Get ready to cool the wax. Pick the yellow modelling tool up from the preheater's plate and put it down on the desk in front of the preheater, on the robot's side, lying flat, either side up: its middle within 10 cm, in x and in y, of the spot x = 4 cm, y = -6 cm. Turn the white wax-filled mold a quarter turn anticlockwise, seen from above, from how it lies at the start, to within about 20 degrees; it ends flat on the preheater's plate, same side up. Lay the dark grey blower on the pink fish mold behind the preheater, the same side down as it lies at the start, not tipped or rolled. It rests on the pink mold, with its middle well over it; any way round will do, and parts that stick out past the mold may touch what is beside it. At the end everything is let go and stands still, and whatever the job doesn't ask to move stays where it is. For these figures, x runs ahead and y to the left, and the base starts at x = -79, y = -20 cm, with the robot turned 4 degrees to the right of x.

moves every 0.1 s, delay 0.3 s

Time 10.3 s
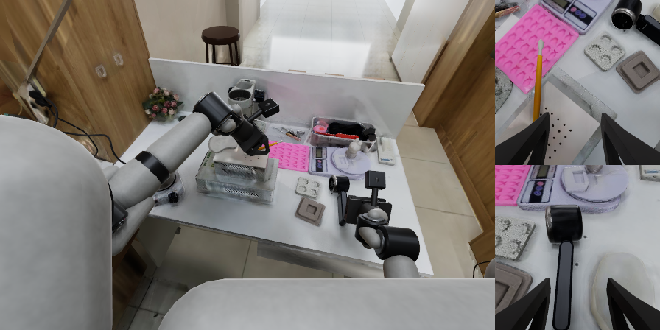C547 R579644352511558581599500486048e558610232 L512617381555579527544499410044e444572293

B519498506
B520498506
B520498505
B520498505
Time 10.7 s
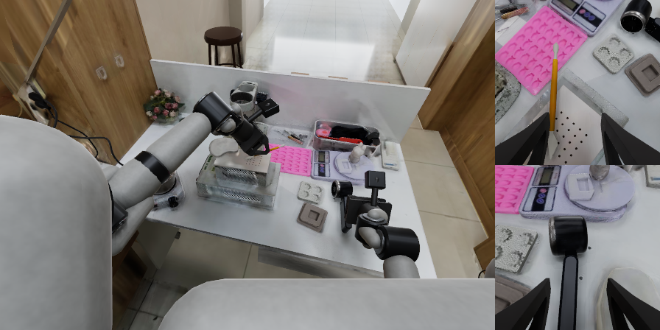C546 R578646355511558581599500487048e559612234 L510620383555579527545499411044e444574294

B515499504
B510499502
hold
hold
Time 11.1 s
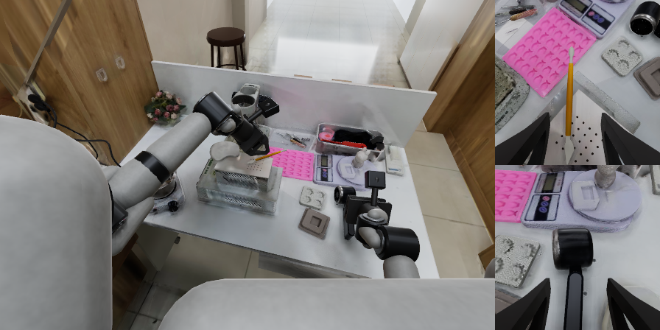C546 R575643356511558581599500486048e554609234 L507617384555579527545499410044e440572296

hold
hold
hold
L504508501499501503495
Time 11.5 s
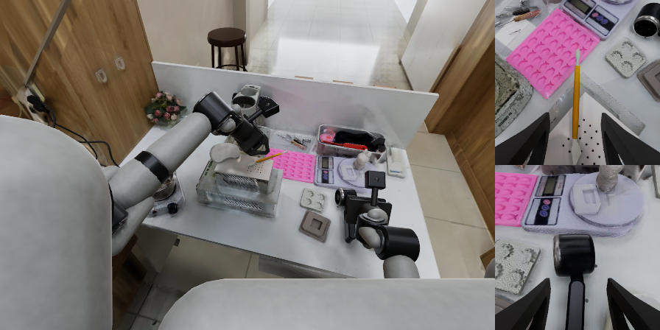C547 R579648353511558581599500486048e559614232 L512622381555579527545499411043e446576294

L507516503498502506495
L512520503496503507490
L515519503496503507490
L512516504498502504490
L511514502499502502500
L506514500
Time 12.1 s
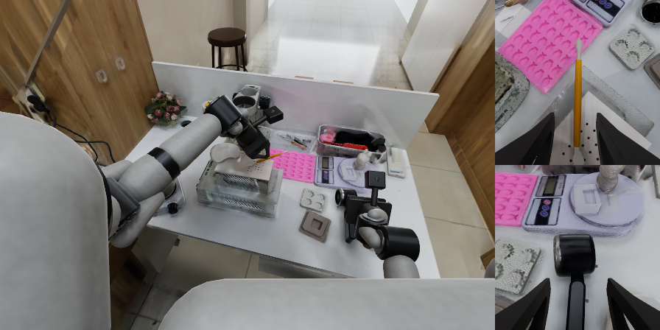C547 R579648353511558581599500486048e559614232 L515630383547586522543500410029e451574297

L505513499
L505507499500501499495
L502505498500500499495
L501505497499500500490
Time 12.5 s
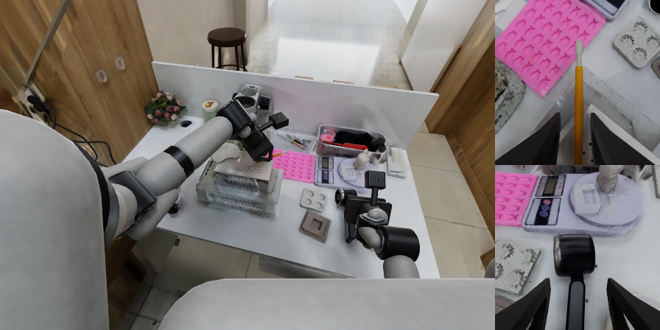C547 R579648353511558581599500486048e559614232 L516634384546586521542500409026e455574299

L501506497499500500490
L500505498499500500491
L499505498499499500494
L498506498499499500495
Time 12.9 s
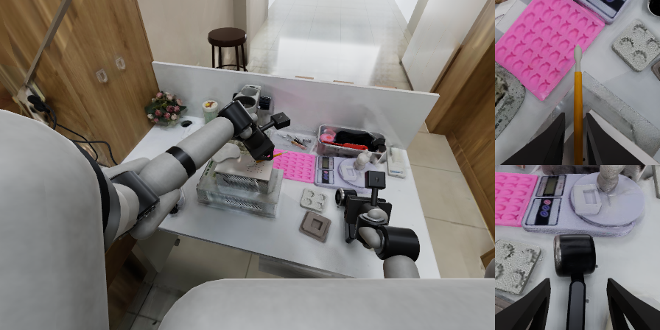C547 R579648353511558581599500486048e559614232 L517634384547586521541500409012e455574299

L499506498500499500495
L497498497500500499495
L495490496501500497495
L494483496501499495505
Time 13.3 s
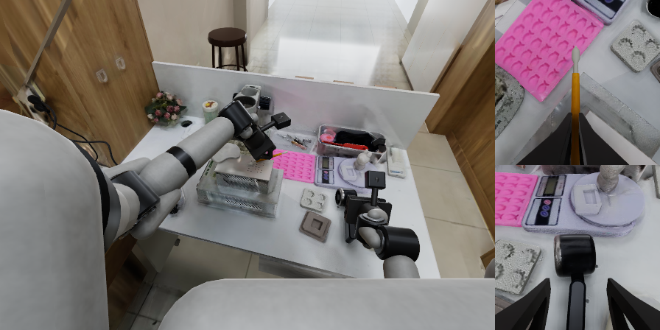C547 R579648353511558581599500486048e559614232 L517634384547586521541500409006e454574299

L494481496501499495500
L495491496500499497500
L497500497
L499504497
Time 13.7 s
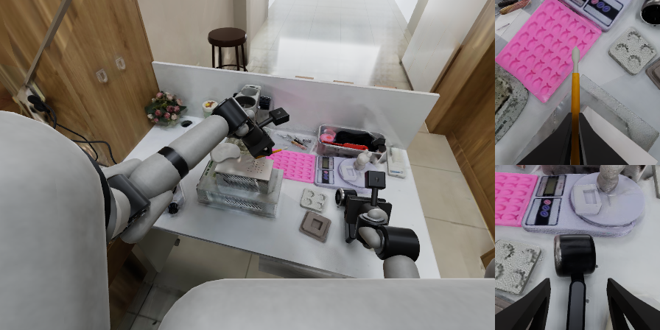C547 R579648353511558581599500486048e559614232 L516627383551583523540501408006e451574298

L499504498
L500503498
L500502498
L500502498
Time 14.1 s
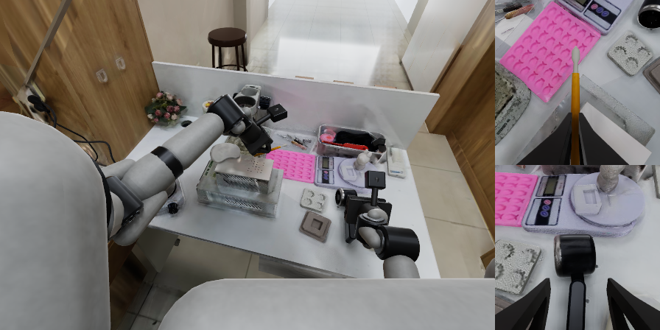C547 R579648353511558581599500486048e559614232 L516627383552582524540501408006e450575297

L500502498
L500502498
L500502498
L499502499
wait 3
L492501484499502501500
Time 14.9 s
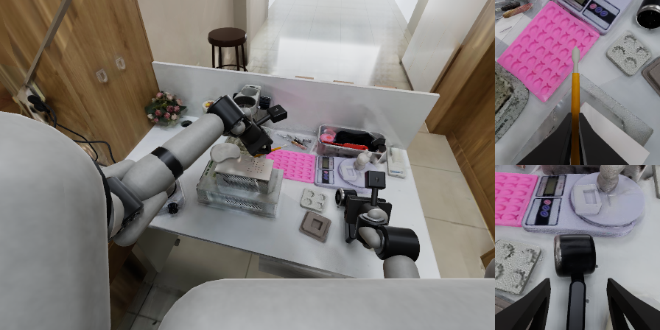C547 R579648353511558581599500486048e559614232 L515627382552582523540500409006e446575295

L486501468499503501500
L478503454499504503500
L475508447498505504500
L473508445498505503500
L473506447499505503500
L474513447499507504500
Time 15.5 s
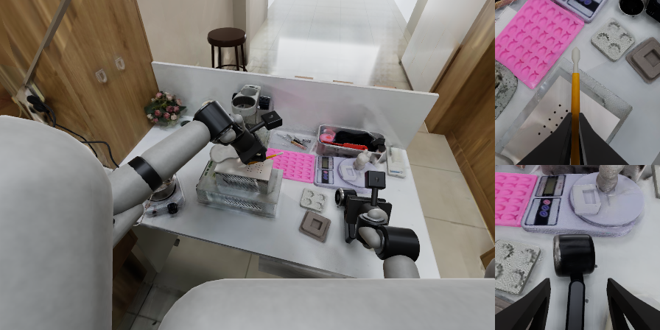C547 R579648353511558581599500486048e559614232 L508626365552583519535500406006e435574286

L475518449499508504500
L482534460499512502500
L488549469498515501500
L491558481498515502500
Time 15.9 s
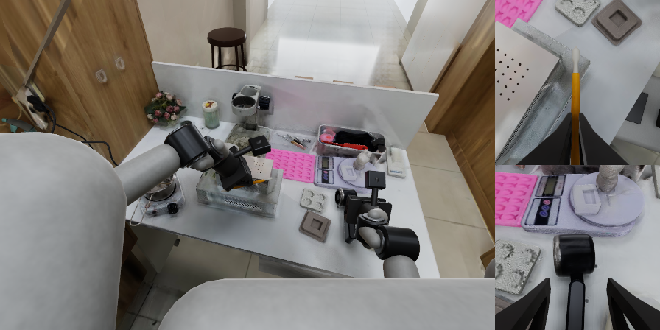C547 R579648353511558581599500486048e559614232 L499629348550586515527501404006e424572276

L496558489499515502500
L502554495500514500500
L507550494499512499500
L506542495499507499500
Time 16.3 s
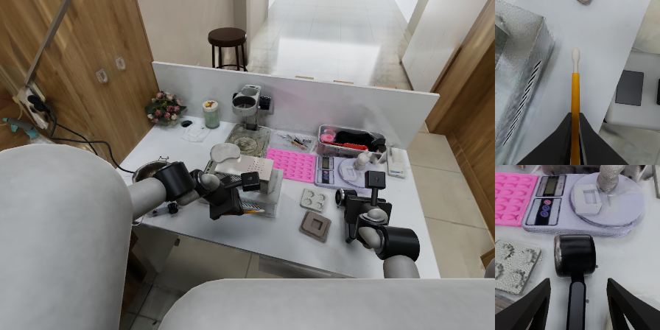C547 R579648353511558581599500486048e559614232 L494652340550587503505501400006e423575271

L507534495499503499500
L505522497
L505514499
L502506502501501500520
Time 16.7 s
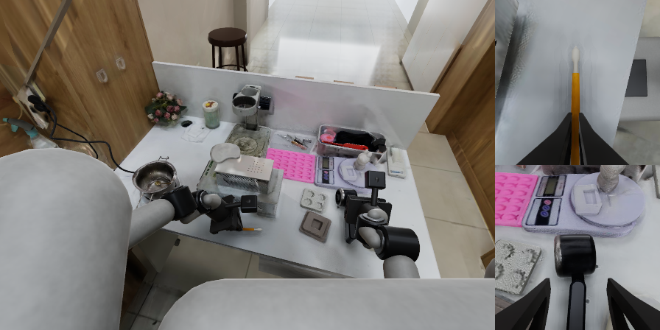C547 R579648353511558581599500486048e559614232 L495667338551586498497499400006e428581272

L501504501501501501520
L500504500501501501514
L500500500500500500500 B500500500
L500500500 B500500500
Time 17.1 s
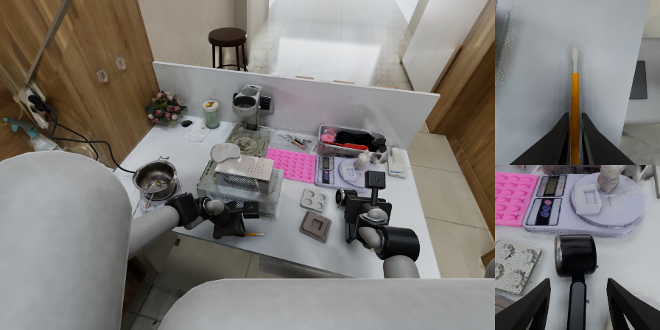C547 R579648353511558581599500486048e559614232 L496670338552585497496499400024e430584272

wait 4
L499486500500501501500
L497472500
L493455504501500501500
L488447507
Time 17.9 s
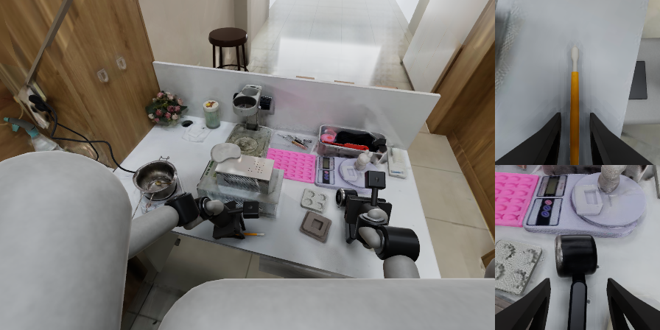C547 R579648353511558581599500486048e559614232 L496667338552586497497499400025e428581272

L482446512501496501500
L478448519501493500500
L476450524501491500500
L477451525501491499500
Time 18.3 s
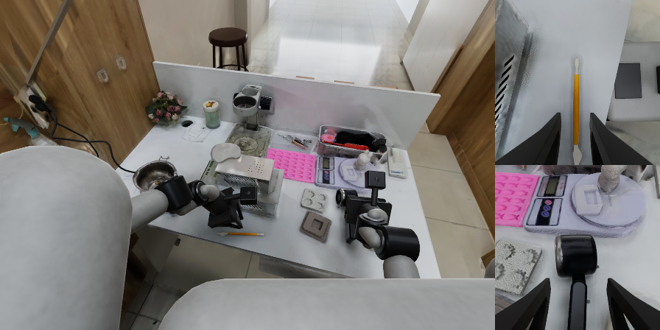C547 R579648353511558581599500486048e559614232 L493650339552585498499499400025e422573271

L479457531501491498540
L479462538501490499540
L484476539500491499540
L492485537500494498532
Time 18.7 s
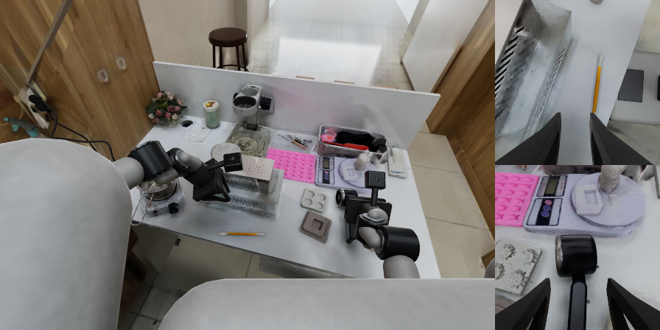C547 R579648353511558581599500486048e559614232 L484630350554584507512500401039e418565273

L496491535500495498520
L499494522501497499507
L498494526502497500500
L497498529501497500500
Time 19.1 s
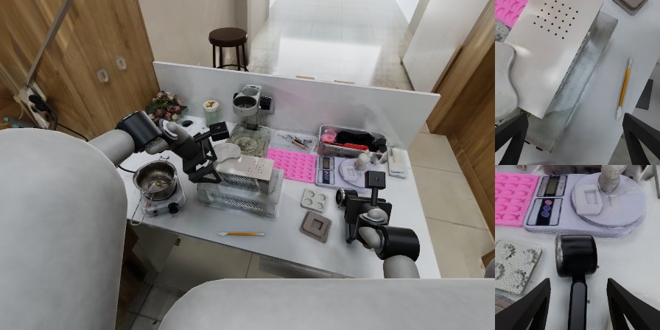C547 R579648353511558581599500486048e559614232 L478624366555583513525499403089e421564278

L496498531501496500500
L500496525501498499500
L503495517
L501496514502499500500
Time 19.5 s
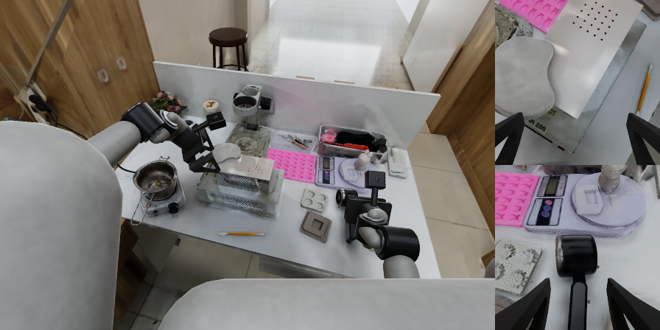C547 R579648353511558581599500486048e559614232 L476625376554583516530498405089e426566283

L500496513
L498497513501499500500
L499497512
L500496511501500501500
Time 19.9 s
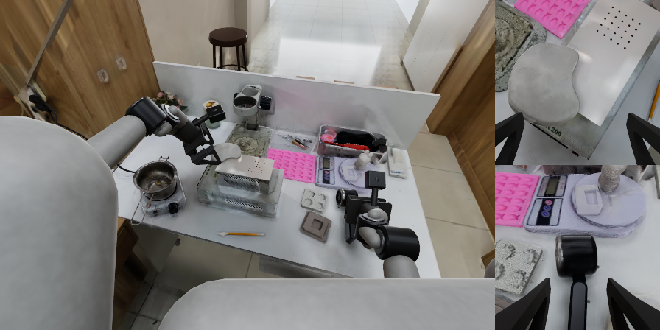C547 R579648353511558581599500486048e559614232 L476625380555582517532498405089e429567286

L501496510
L501496510502500500500
L500497509
L500498506
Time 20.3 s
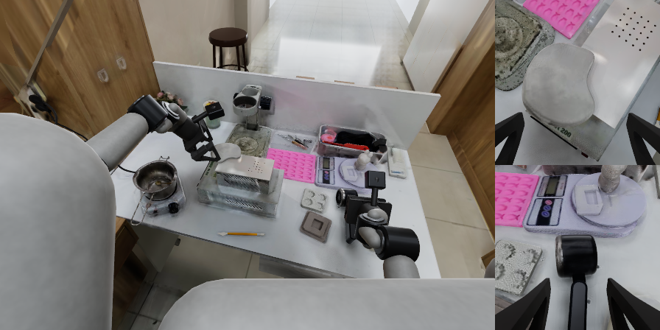C547 R579648353511558581599500486048e559614232 L476625384554582518534498406089e431567288

L500498503
L501496503
L501496502
L501496502
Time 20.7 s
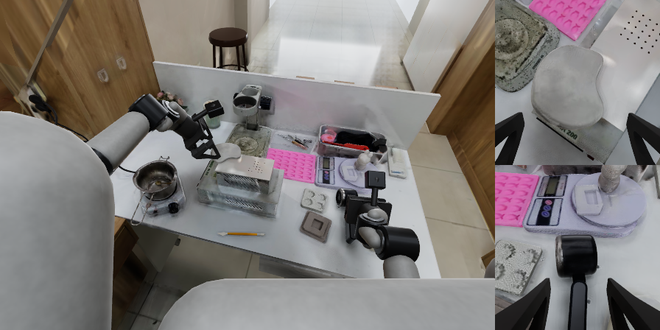C547 R579648353511558581599500486048e559614232 L475625385555581519534499406089e433568290

L500497502
L500497502
L500496502
L501496502
L500497502
L500497502
L500497502
L501496502
L501496502
L500497502
L500497502
L501496502
L501496502
L500497502
L500497502
L501496502
L501496502
L500497502
L500497502
L501496502
L508502507500502501500
L516508511500504501500
L522511513501506500500
L524511512501506500500
L515506508501504501500
L509505504
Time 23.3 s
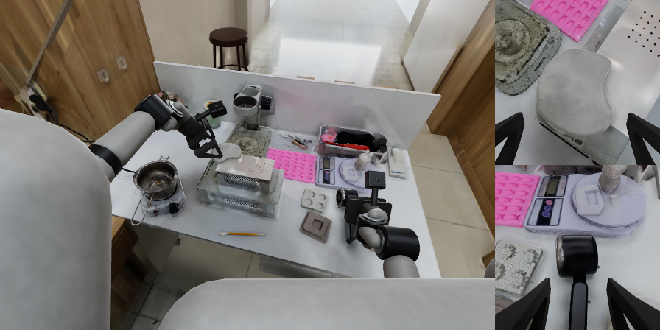C547 R579648353511558581599500486048e559614232 L480629389555582517531499405089e438569293

L504508503
L502512502
L503511501
L501505502500501500495
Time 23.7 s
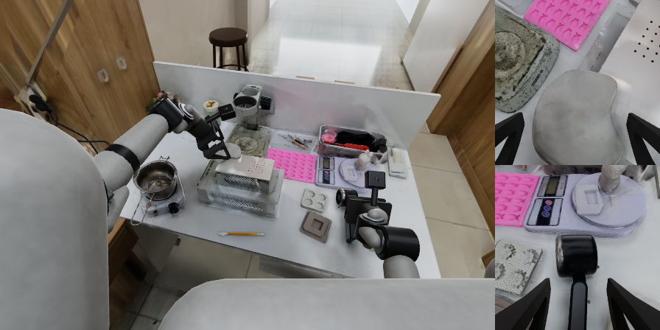C547 R579648353511558581599500486048e559614232 L483633391555582516528499404089e442570296

L501503501500501500495
L500502500500501501490
L499502501501500502490
L499502501501500502490
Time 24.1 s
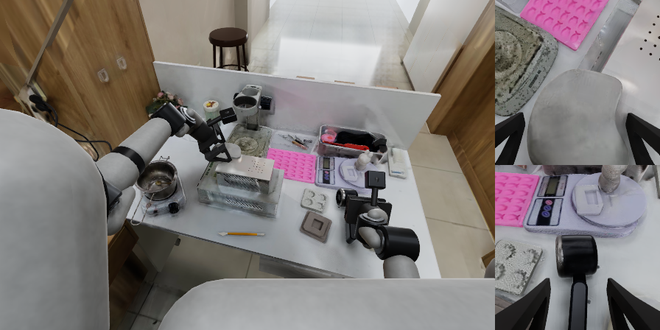C547 R579648353511558581599500486048e559614232 L484634391557581515527499404083e444570297

L499501501501500501490
L499497501501500501495
L500493500501500501495
L500488500500500501495
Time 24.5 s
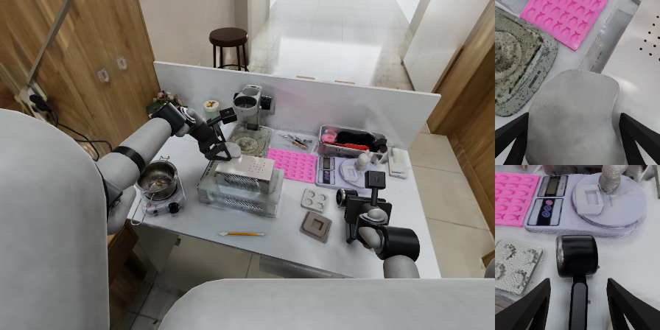C547 R579648353511558581599500486048e559614232 L484634391556581515527499404076e444570297

L500485501500500501505
L500490500
L501492501
L501497500
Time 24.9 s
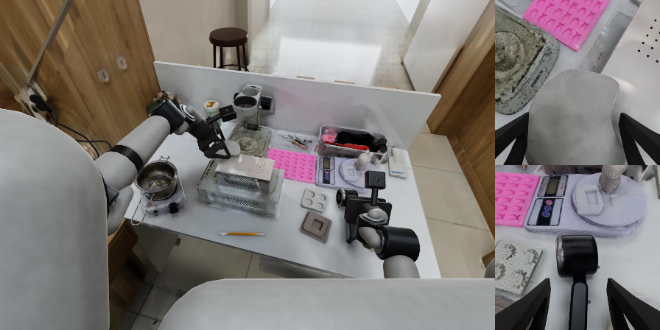C547 R579648353511558581599500486048e559614232 L483632391556582516529499404076e443570296

L501499499
L501499499
L501499499
L501499499
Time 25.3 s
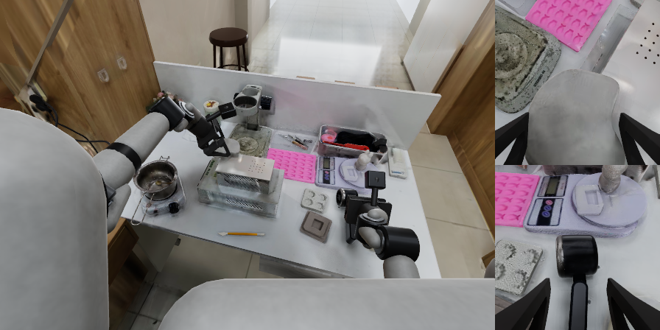C547 R579648353511558581599500486048e559614232 L483630391555582516528500404076e442569296

L502499499
L502498500
L502498501
L501497501
L501498501
hold
L501498500
L501498500
